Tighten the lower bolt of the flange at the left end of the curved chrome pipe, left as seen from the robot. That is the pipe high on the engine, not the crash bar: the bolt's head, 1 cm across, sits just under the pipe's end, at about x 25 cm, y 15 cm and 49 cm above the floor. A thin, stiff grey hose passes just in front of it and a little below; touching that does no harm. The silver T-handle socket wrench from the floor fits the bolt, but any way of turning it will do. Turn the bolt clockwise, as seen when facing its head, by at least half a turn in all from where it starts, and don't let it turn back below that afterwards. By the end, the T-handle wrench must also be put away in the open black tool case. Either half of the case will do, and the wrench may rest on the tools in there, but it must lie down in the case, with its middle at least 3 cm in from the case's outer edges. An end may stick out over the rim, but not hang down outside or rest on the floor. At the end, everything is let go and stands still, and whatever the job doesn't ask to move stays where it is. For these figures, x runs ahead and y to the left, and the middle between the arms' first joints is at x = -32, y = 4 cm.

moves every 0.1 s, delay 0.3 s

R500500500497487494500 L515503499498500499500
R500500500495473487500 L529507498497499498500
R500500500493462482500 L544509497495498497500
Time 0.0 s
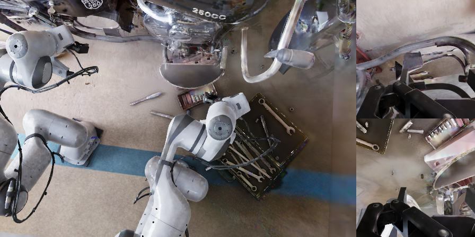C581 R546770308518589543407501538089e475724177 L402771369518589542409499542088e356724228

R500500500494469486500 L539508498496498497500
R499499500494467485500 L542508500495498497500
R500498499493464483500 L544507501495498496500
R500497498493459480500 L551507501495497495500
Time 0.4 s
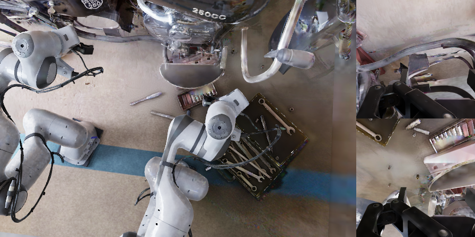C581 R546770308519589542402513515089e478724175 L408773368518590539409500542088e356722230

R500496497494467485500 L543503502496497496500
R499495497494466484500 L544504501496497497494
R499495496493462482500 L546505500495497497494
R500495496492457480500 L552506498495497497495
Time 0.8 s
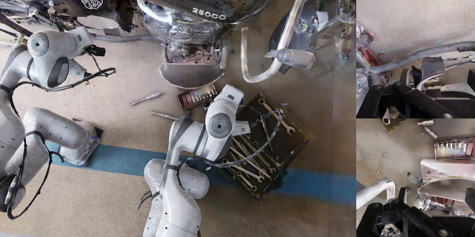C581 R547771309519589542406529480089e485724173 L419777366520591535409504541088e356718234

R500495496494467485500 L542504500496498497500
R500494497494466485500 L543506498496498497500
R501494496493462482500 L544507497495498497500
R501494496492457480500 L549509494495497497500
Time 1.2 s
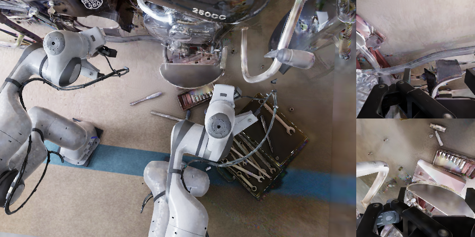C581 R546771309519589542426541447089e492726170 L430780365520593532408507539082e358714240

R500494497492455479500 L553511491495497498500
R500493497492453479500 L554513490495497498500
R500493497492453478500 L554514489495497499500
R501493497494466485500 L541509493496498498500
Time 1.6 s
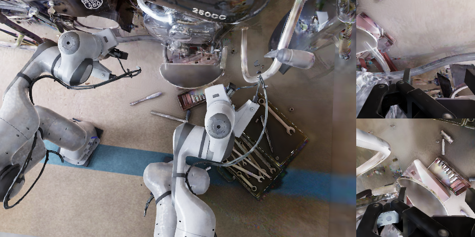C581 R546771309519589542459546421089e499729168 L440784362520594528408509538082e361709245

R501494497497480491500e526514494 L541510491496498498493
R502494497499490496500e518511495 L542511489496498498493
R502495497500494498500 L547513485496497499495
R503495498500496499500 L539510488497498499500
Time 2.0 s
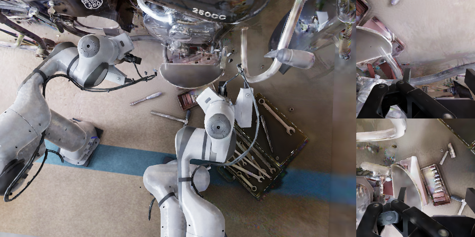C581 R546771309519589542500543410089e507732165 L451788358519595525407509537082e365706251

R503495498 L540511486497498499500
R502495498 L541513484497498498500
R501496499 L545516481496497498500
L536512485497498498500
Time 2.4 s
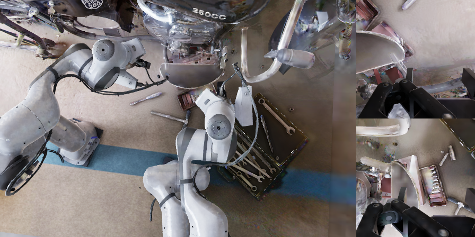C581 R546771309519589542508541409089e510734165 L461793354518596521407509535076e369703256

L536513483497498499495
L537515481497498499495
L542517477497498499500
L535513482497498499500
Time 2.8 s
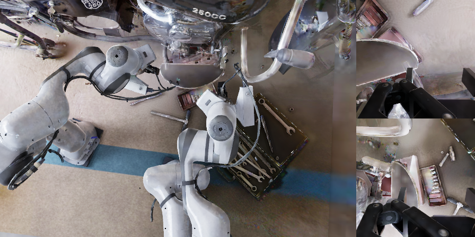C581 R547769308518589543510542410089e512735164 L469798348516597519407509535075e373701260

L535515480497498499500
L535516479497498499500
L538519474497498499500
L531514480
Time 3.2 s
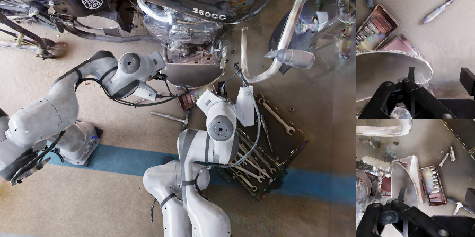C581 R547769308518589543510542410089e512735164 L477804342515597517406508534070e378700264

Re505501500 L531516478499498500500
Re505502500 L531518477499498500500
L533521473499498501500
L527516481
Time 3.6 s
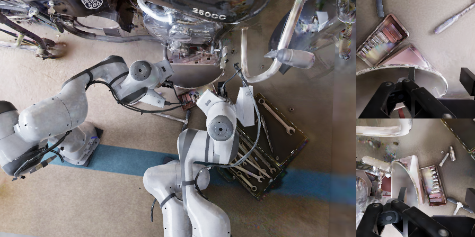C581 R547769308518589543510542410089e512735164 L484809335514598514406509533070e383699268

L527517480499499500494
L527519479500498500494
L529522474500498500495
L525517479
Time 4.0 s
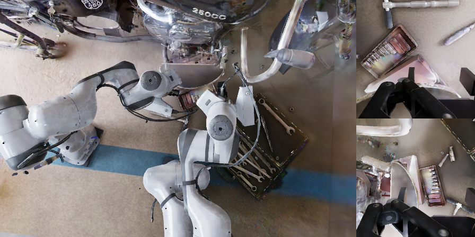C581 R547770308518589543511541410089e513735164 L490816326512598513406507532070e387699272

L525519478499499500500
L524520477
L526524473499498501500
L526527468
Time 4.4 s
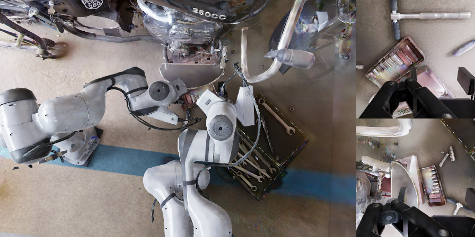C581 R547770308518589543510541410089e513735164 L495822319510599512405506532064e392699277

L526528465498498500500
L525529464498499500500
Re505502500 L521521474
Re506503500 L520521472498499499495
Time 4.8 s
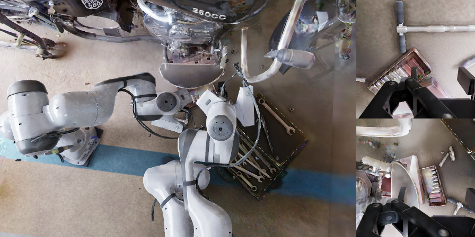C581 R547769308518589543510542410089e513735164 L498829310507599513405503531064e398699283

L519522470498498500495
L519524467498498500495
L517520472
L516518477
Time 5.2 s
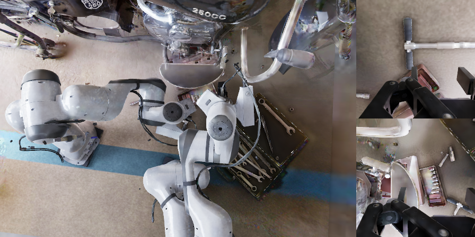C581 R547770308518589543510542410089e514736164 L501837302505599512405501531061e404702291

L514516482
L514513484500499499500
L513511485
L513509487
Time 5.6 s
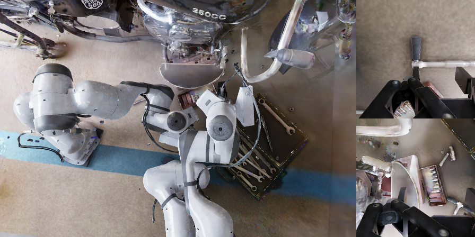C581 R546770308518589543510542410089e515736164 L503843293504599510405500531059e410704296

L512507490500499499500
L511506492
L511505493
L511505494
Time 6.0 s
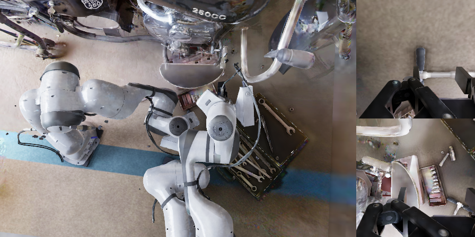C581 R546770308518589543510542410089e515736164 L504847288503600509405500531059e414707299

L510505494
Re505502500 L510503496
Re505502500 L509501498
L509499499
